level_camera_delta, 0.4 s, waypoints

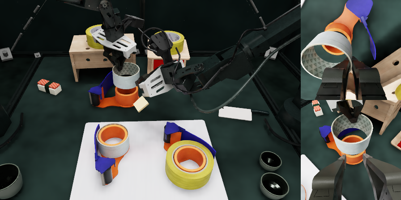R -13 397 572, -66 46 59, 67 2 74, 30. L -90 398 648, 13 98 14, -74 0 68, 1. Camera 510, 1 63 77, 100 -2 0

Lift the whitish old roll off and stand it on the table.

R503434544498516492499 L424464470500505500499
